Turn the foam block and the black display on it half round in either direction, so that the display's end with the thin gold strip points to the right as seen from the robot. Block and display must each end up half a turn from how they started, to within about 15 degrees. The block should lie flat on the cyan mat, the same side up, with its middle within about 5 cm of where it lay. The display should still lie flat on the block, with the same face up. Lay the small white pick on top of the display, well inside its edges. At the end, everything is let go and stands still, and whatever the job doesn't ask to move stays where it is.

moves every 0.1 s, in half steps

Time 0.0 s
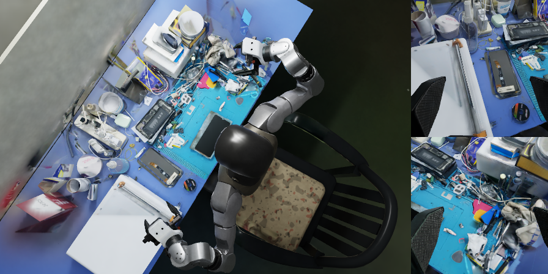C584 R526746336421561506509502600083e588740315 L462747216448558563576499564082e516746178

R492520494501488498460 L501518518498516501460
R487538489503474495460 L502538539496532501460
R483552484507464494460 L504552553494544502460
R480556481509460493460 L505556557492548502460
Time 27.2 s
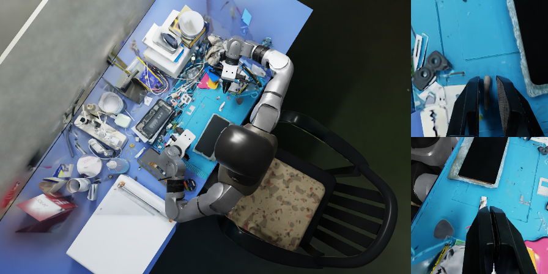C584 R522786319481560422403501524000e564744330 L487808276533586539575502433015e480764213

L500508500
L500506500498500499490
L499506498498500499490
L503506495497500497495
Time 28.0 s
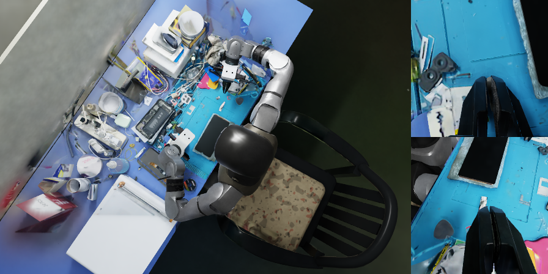C584 R522786319481560422403501524000e564744330 L486809277532586540574504433004e480764214

L504506493
L504506493
L504506493
L504506493
L504506493
L504506493
L504506493
L504506493
L504506493
L504506493
L504506493
L504506493
L503496495
L501488498
L508470498
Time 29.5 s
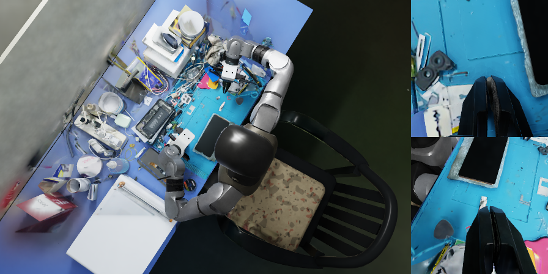C584 R522786319481560422403501524000e564744330 L487808276533586538575500434004e479764214

L511452503
L507456509
L500472508
L497488505
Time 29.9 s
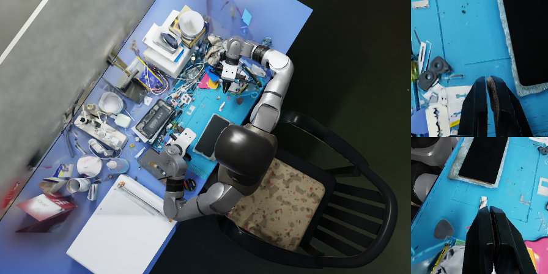C584 R522786319481560422403501524000e564744330 L489804276534586537575499434004e478763214

L495490505
L496488507
L496490507
L497492505
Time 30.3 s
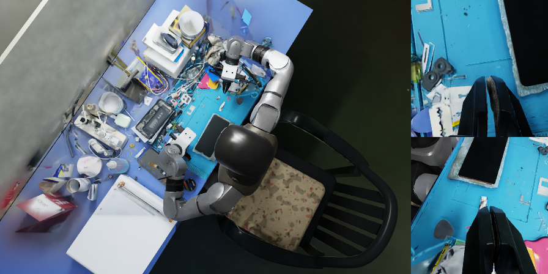C584 R522786319481560422403501524000e564744330 L488803277533586538575500433004e478763214

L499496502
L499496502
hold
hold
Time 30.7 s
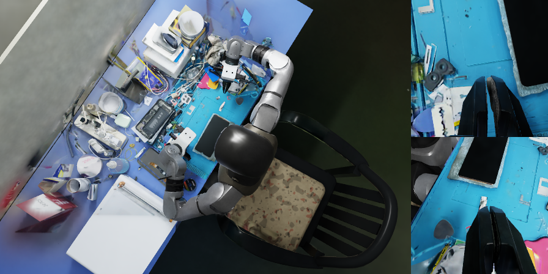C584 R522786319481560422403501524000e564744330 L488803277533586538574501433004e478763215

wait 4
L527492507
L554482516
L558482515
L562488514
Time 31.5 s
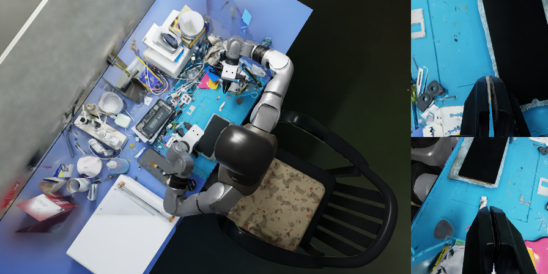C584 R522786319481560422403501524000e564744330 L496799279534586539574501433002e478764219

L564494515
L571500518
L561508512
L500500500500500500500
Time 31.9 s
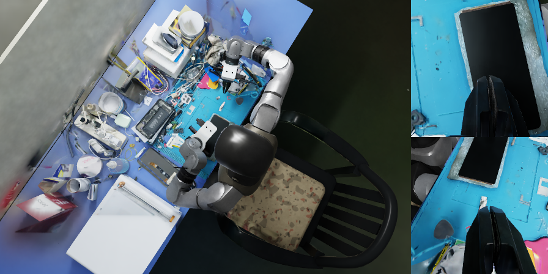C584 R522786319481560422403501524000e564744330 L507798283535586539574501433001e480767226

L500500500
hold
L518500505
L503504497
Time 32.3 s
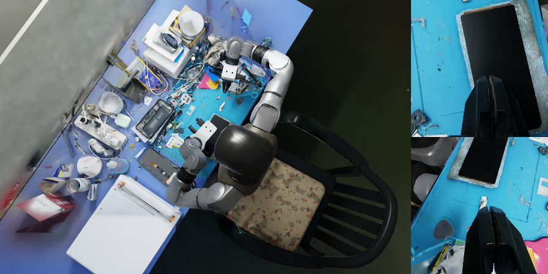C584 R522786319481560422403501524000e564744330 L506798283535585539574501432001e480767226

L504504499
L504504499
L477514506496492501496
L449522512492484502500
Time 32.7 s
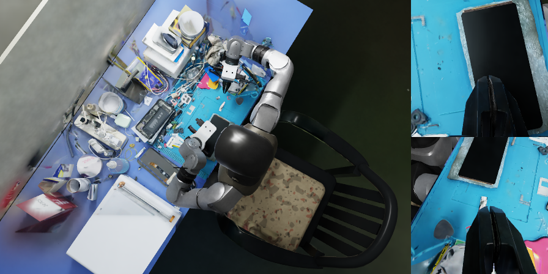C584 R522786319481560422403501524000e564744330 L506798283534586539574501433000e480767226

L442536514494480502500
L449544512497480503500
L471544508501488502500
L485542504
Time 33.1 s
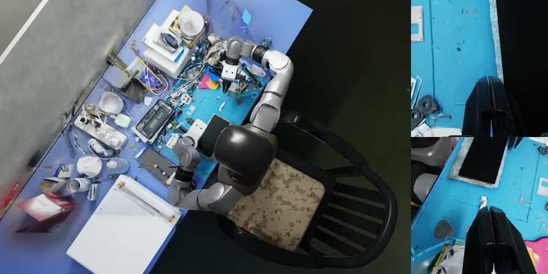C584 R522786319481560422403501524000e564744330 L498806285529587540581500441000e481769224

L498526501
L505516496
L509506495
L513504494
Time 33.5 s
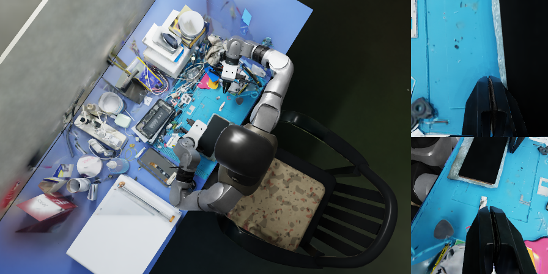C584 R522786319481560422403501524000e564744330 L498808284529587540581500442000e482770223

L514502492
L514502492
L507498496
L500496500
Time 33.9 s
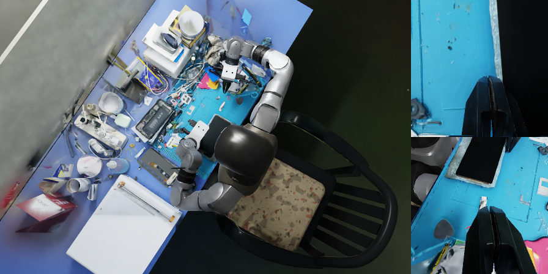C584 R522786319481560422403501524000e564744330 L499808284528587541581501442000e483770222

L489480491499498498514
L480464479499496498514
L479466468499496498511
L483478469
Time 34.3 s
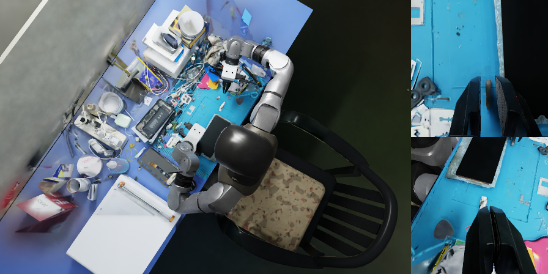C584 R522786319481560422403501524000e564744330 L495804280527587541583501444013e481768219

L486488473
L491494475
L495494481
L496494485
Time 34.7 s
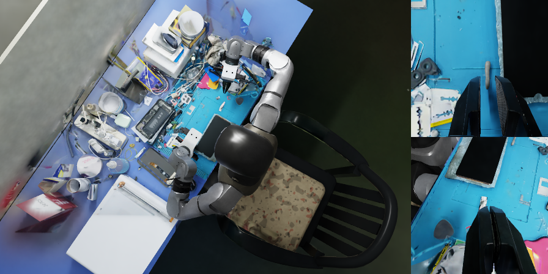C584 R522786319481560422403501524000e564744330 L493803276527587541583501444013e481766215

L497496488
L497496488501500498500
L497498488
L497498488
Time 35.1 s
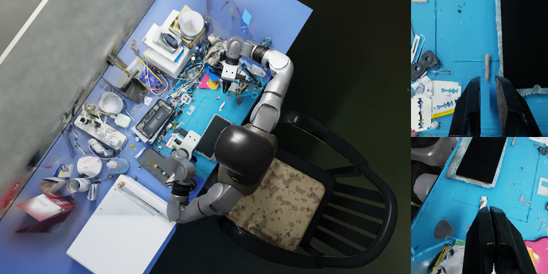C584 R522786319481560422403501524000e564744330 L492802274527587541583501444013e481765212

L499498490
L500498494
L503500497
hold
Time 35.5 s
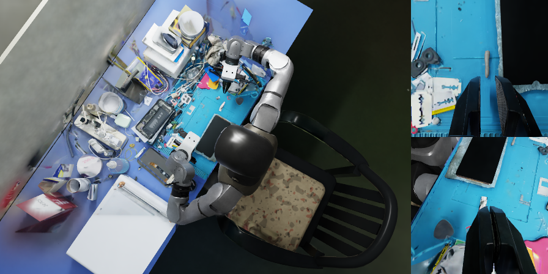C584 R522786319481560422403501524000e564744330 L491802273527587542583501444013e481765211

hold
hold
hold
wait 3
L505510509
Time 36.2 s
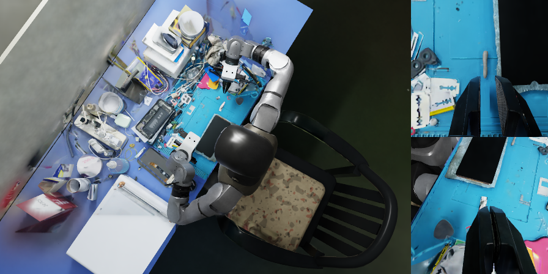C584 R522786319481560422403501524000e564744330 L492802273528587541583500444013e481765211

L511516518
L512522522
L504518515
L499516511
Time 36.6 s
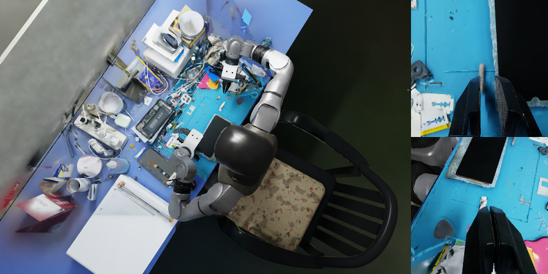C584 R522786319481560422403501524000e564744330 L495805276530586541582499443013e482767214

L498516507
L498516507
L498512507
L499512504
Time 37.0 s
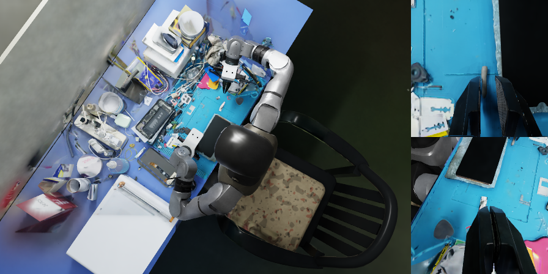C584 R522786319481560422403501524000e564744330 L495807277529586541583499444013e483768214

L499512502
L497514503
L497514503
L499510502501498502492
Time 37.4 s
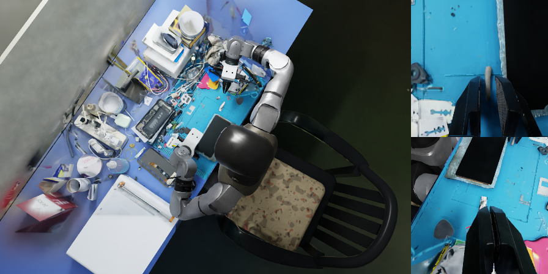C584 R522786319481560422403501524000e564744330 L494809277528586542583500444011e483769214

L498506501501498502492
L499506498
L503506497
L503506497
L503506497
L503506497498500499506
L503506497
L503506495
L503506495
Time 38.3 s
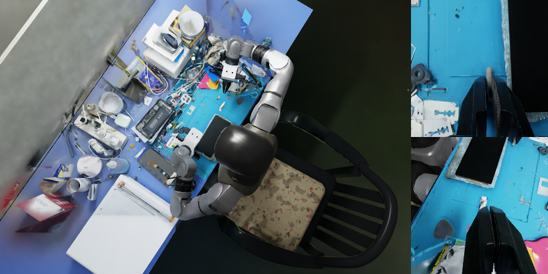C584 R522786319481560422403501524000e564744330 L494809278527586543583502444005e483769214

L503506497
L503506495
L503506495
L503506495
L503506495
L503506495
L503506495
L503506495
L503506495
L503506495
L503506495
L503506495
L503506495
L503502495
L503498495
L503492495
L501484498
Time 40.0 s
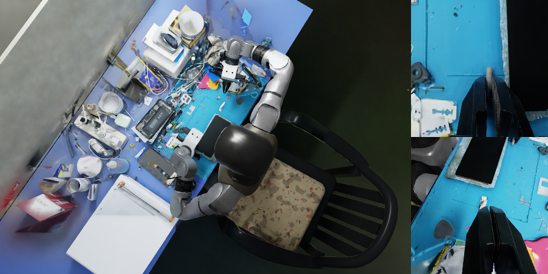C584 R522786319481560422403501524000e564744330 L494808277527587542583500445005e483769215

L502472499
L499462504
L499470504
L497484505
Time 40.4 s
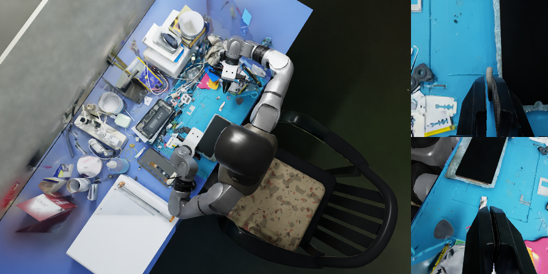C584 R522786319481560422403501524000e564744330 L495805277528587541583500445005e482768216

L497492503
L497492505
L497492505
L497494505
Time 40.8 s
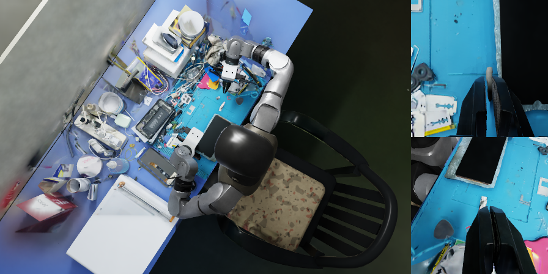C584 R522786319481560422403501524000e564744330 L495804277527587541583500445005e481767216

L497494505
L499496502
hold
hold
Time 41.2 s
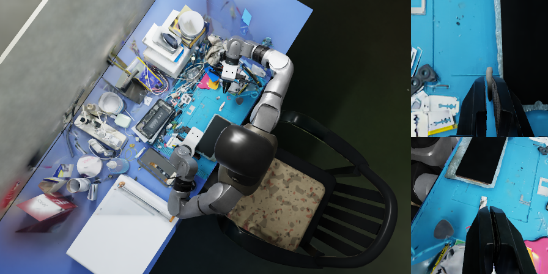C584 R522786319481560422403501524000e564744330 L494804277527587542583501445005e481767216

hold
L518498505
L538494510500504500500
L553494510
L550498509499504502500
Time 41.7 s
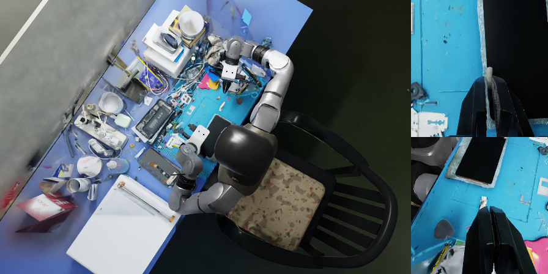C584 R522786319481560422403501524000e564744330 L501802279530586542582500442005e482769220

L550502509499504502500
L546506508497504503500
L532508504
L525508501497502503500
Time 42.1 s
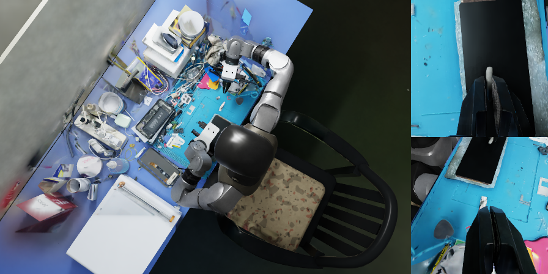C584 R522786319481560422403501524000e564744330 L509802281530586540580500440005e484771226

L521508502
L524506504500502500500
L518506503
L517508502498502501500
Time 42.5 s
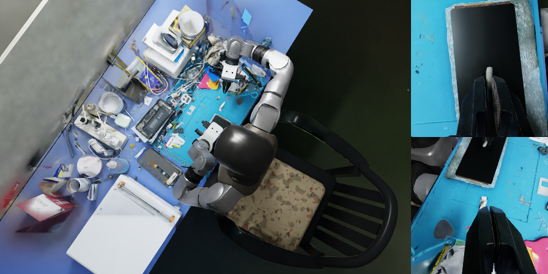C584 R522786319481560422403501524000e564744330 L512803282531586540579500439005e485772228

L515506502
L508512498
L503516497
L503514497
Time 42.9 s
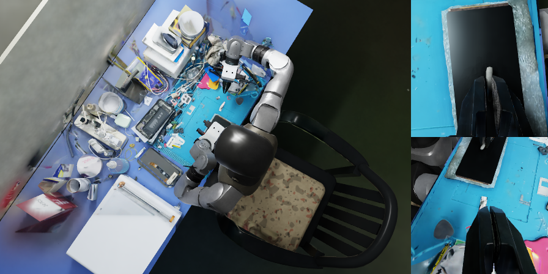C584 R522786319481560422403501524000e564744330 L513804282530587540579501438005e486773229

L503512497
L504510499
L501510498
L499508498
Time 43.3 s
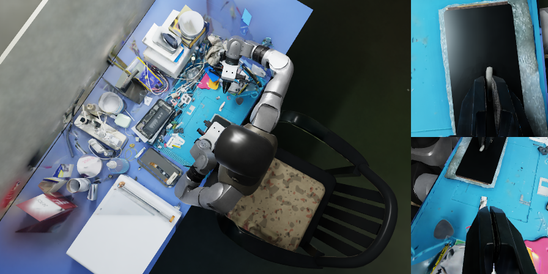C584 R522786319481560422403501524000e564744330 L514805282531587540579500438005e487773228

L501506498
L501506498
L501506498
L499506498
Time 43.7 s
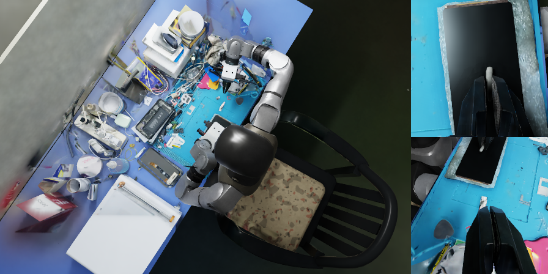C584 R522786319481560422403501524000e564744330 L514805282531587539579500439005e487774228

L500504500
hold
hold
hold
hold
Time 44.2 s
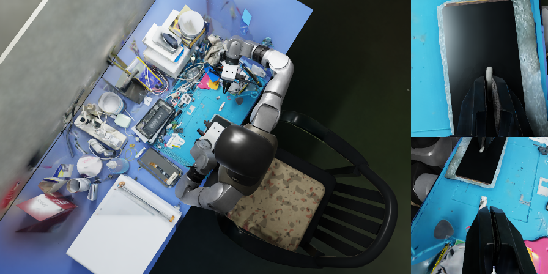C584 R522786319481560422403501524000e564744330 L513806282530587539579500439005e487774228

L500500500500500500514
L500498500500500500513
L502498499500500500508
hold
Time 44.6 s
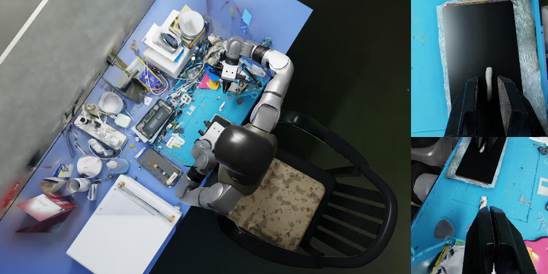C584 R522786319481560422403501524000e564744330 L514805282530587539579500439017e487774228

hold
hold
L501488502
L501478502
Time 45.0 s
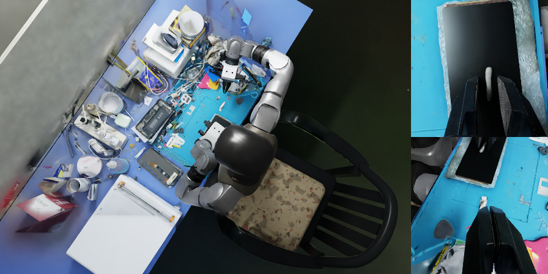C584 R522786319481560422403501524000e564744330 L514805282531587539579500439017e486773228

L474466497501502502500
L446458492501504502500
L427456485501506502500
L434460485501508498500
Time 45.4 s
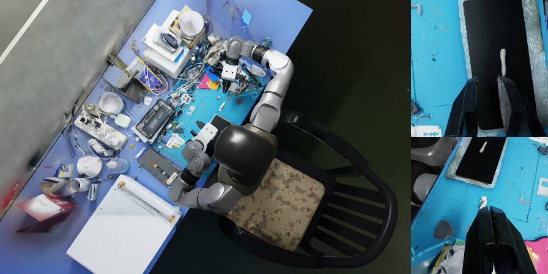C584 R522786319481560422403501524000e564744330 L505799280531587538577501436017e481769226

L447468488501508498500
L454474492501506498500
L460478490
L464482491502502499500
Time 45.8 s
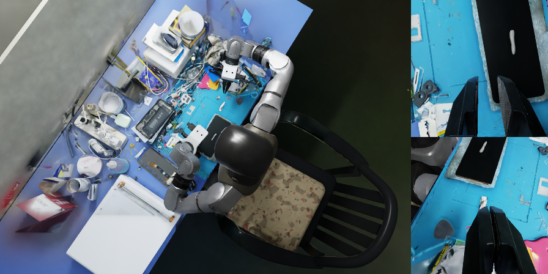C584 R522786319481560422403501524000e564744330 L498795278533587537575500434017e478765221

L469484494
L474486497502502499500
L478490496e486476487
L480490495e487474489
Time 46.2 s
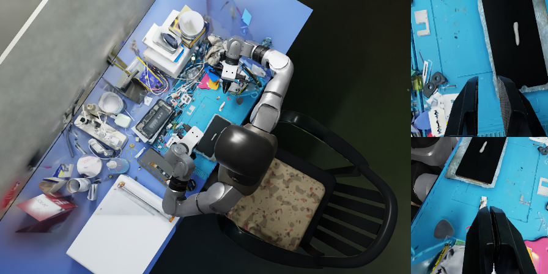C584 R522786319481560422403501524000e564744330 L494793276533587537574500432017e477762218

L482490497
L485492500499500498500
L481492499
L481492499
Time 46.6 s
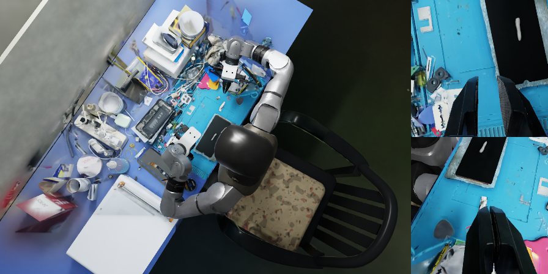C584 R522786319481560422403501524000e564744330 L492793276534587537573500432017e476760217

L487492499
L490494501
L492494500
L492494500
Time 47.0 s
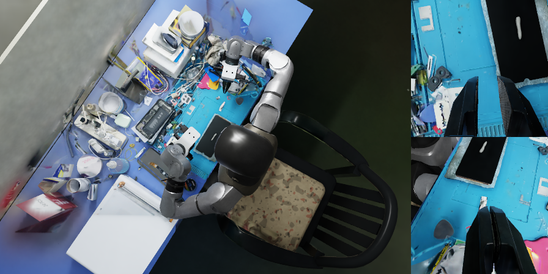C584 R522786319481560422403501524000e564744330 L492792276534587537573500432017e476760216

L492496500
L494496502
L496498501
hold
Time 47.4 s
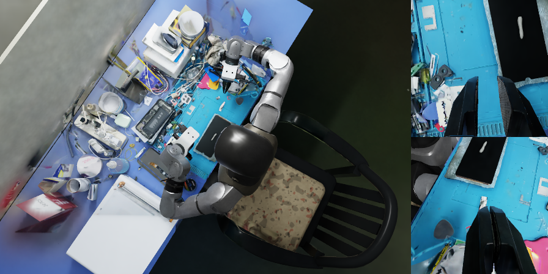C584 R522786319481560422403501524000e564744330 L491792276534587537574500432017e476759216

hold
hold
hold
hold
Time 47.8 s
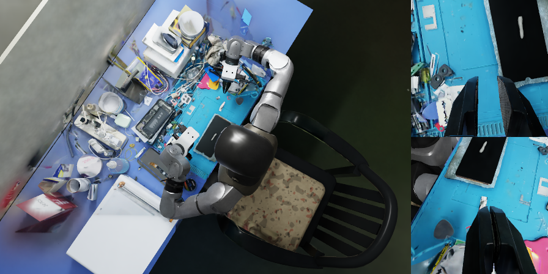C584 R522786319481560422403501524000e564744330 L491792276534587537574500433017e476759216

hold
hold
hold
hold
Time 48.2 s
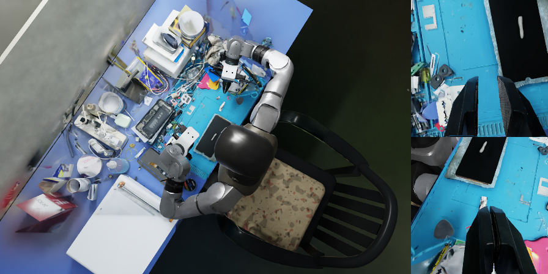C584 R522786319481560422403501524000e564744330 L491792276534587537574500433017e476759216

hold
hold
hold
hold
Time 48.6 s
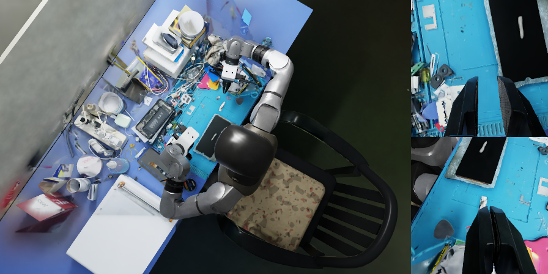C584 R522786319481560422403501524000e564744330 L491792276534587537574500433017e476759216

done
